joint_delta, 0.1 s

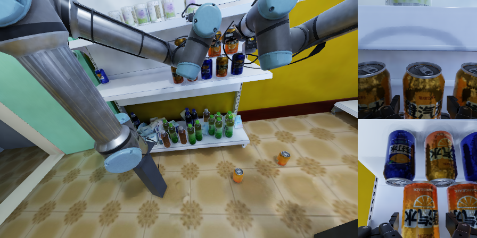R joints 137 -76 104 -186 -116 11, 472 43 896, 89 31 -35, -33 95 0, 73. L joints -133 -88 -122 -5 147 -210, 429 208 899, 90 31 -31, 32 -95 0, 74. Camera -261 41 997, 70 37 -61, 34 -92 -17

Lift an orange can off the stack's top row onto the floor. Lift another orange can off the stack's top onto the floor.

R492517485498505498499 L512492503517490513499
